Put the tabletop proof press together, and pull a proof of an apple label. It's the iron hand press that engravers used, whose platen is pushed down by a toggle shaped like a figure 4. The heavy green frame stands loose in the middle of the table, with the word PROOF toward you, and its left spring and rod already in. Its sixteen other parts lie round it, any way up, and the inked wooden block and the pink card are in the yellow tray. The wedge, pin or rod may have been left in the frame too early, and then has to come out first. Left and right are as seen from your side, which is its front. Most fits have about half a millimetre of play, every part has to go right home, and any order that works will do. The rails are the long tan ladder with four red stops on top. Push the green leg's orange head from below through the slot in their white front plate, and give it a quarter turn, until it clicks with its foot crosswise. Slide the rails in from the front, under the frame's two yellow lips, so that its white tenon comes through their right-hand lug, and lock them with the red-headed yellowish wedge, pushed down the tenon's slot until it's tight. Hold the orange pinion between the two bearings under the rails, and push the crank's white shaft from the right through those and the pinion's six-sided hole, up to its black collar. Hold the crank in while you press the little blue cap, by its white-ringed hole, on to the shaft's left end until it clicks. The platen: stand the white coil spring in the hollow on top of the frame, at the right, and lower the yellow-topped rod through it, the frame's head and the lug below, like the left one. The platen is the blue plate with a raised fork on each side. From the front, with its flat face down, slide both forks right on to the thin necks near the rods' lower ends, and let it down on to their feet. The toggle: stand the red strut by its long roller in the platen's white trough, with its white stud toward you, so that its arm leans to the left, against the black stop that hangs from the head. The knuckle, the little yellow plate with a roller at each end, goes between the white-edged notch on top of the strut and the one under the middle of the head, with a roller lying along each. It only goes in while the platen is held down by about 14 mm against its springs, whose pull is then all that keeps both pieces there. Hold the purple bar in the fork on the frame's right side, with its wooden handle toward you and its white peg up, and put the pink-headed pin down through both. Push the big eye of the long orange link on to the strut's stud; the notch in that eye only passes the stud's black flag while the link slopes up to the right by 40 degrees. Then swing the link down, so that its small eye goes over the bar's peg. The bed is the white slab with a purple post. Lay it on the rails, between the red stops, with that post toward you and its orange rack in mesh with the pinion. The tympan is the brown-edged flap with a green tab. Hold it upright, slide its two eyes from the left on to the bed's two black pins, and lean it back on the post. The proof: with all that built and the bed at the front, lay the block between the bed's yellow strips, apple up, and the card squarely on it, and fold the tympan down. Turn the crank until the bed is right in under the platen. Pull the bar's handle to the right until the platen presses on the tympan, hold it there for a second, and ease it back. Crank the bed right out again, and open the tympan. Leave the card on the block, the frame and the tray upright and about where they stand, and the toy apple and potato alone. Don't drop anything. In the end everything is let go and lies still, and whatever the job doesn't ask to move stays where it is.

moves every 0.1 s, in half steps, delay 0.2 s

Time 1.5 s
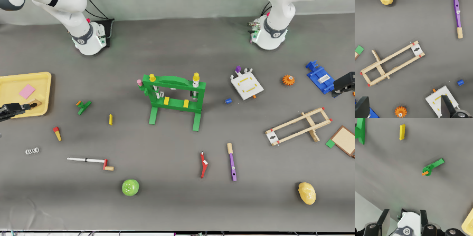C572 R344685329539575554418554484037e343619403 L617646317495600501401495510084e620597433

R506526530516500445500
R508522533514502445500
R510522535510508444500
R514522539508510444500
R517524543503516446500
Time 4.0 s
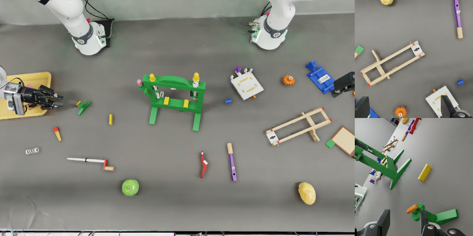C572 R347737357593534488465578448037e324613419 L617646317495600501401495510084e620597433

R498514526452516529500
R498510526452514529500
R498504528454512531500
R500498528454508531500
R500494526456506533500
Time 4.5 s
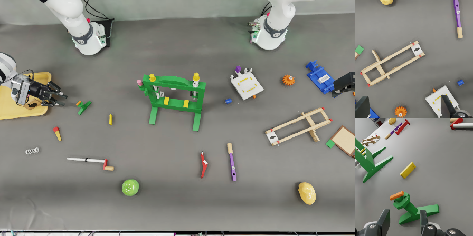C572 R346743360586543471450553431037e327609424 L617646317495600501401495510084e620597433

R501488520468506524500
R501488518470506524500
R499488516466506524500
R499488514471504522500
R501490518471504522500
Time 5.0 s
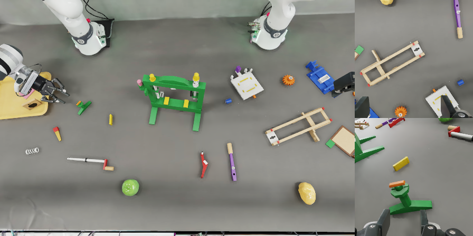C572 R346745363578548459443527423037e330605429 L617646317495600501401495510084e620597433

R499490518471506522500
R499488514477506519500
R501486512485506513500
R499484508489504509500
R500484504492504507500
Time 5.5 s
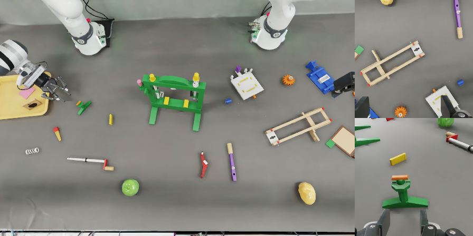C572 R345746365572549452441508420037e332603432 L617646317495600501401495510084e620597433

R500484502494506506500
R500486504494506506500
R502486506494504504500
R502488504496502504500
R500492502
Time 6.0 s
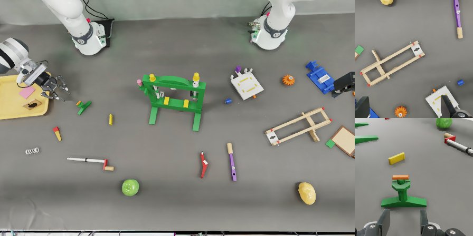C572 R345746366570550449440503420037e333602433 L617646317495600501401495510084e620597433

R500498500498500502500
hold
R500506498
R500506498
R500506498
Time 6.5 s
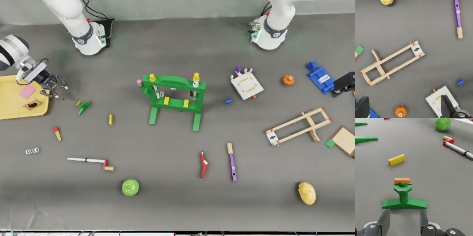C572 R345744367569550447439501421037e335601436 L617646317495600501401495510084e620597433

R500506498
R500506498
R500506498
R500506498
R500506498
R498506498
R498504498
R496502496
R496500496
R496500496
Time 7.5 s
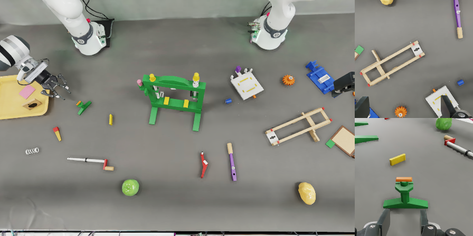C572 R346745367569550448439501421037e335601435 L617646317495600501401495510084e620597433

R496498496
hold
hold
hold
hold
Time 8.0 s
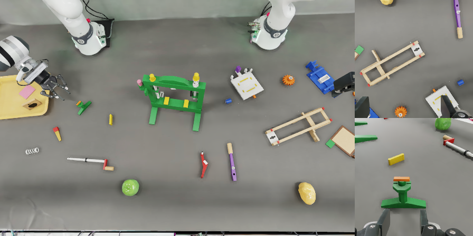C572 R345745366569550447439501421037e335601435 L617646317495600501401495510084e620597433

hold
R508504499
R516508495
R535518484
R552526477
R562532472506498500500
R547526481
R525516490e478508497
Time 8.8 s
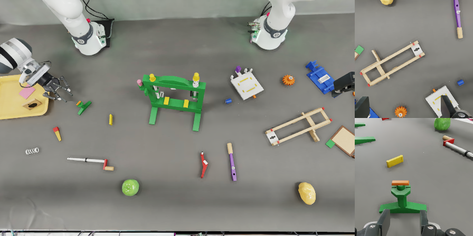C572 R349746364569550447438502421037e334602433 L617646317495600501401495510084e620597433

R504510496e480506505
R492502497
R488500499
R492502501
hold
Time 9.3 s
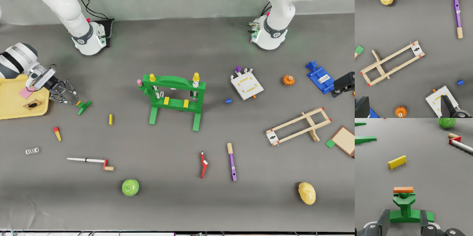C572 R354749362569550449439504421037e332603431 L617646317495600501401495510084e620597433

R504502502
R504502502
hold
hold
hold
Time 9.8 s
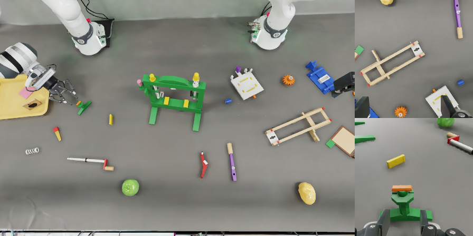C572 R354749362569551449439504421037e332603432 L617646317495600501401495510084e620597433

hold
hold
hold
hold
hold
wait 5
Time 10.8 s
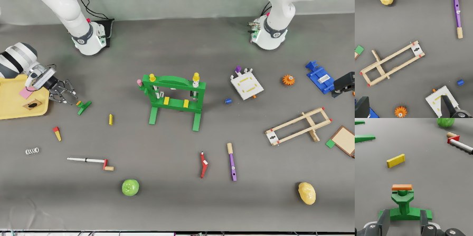C572 R354749362569551449439503421037e332604432 L617646317495600501401495510084e620597433

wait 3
R496496502
R494494504
R485488509
R477482515
R469476518498502500500
R465472518
R469468514
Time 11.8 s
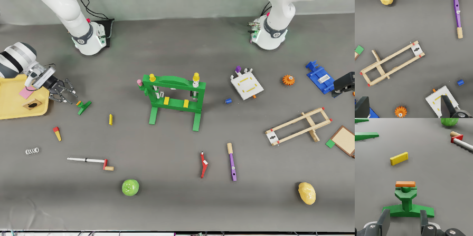C572 R353749363570551450441502419037e331604432 L617646317495600501401495510084e620597433

R475468510
R481470509
R483470509500504498500
R483472509
R485474509500506496500
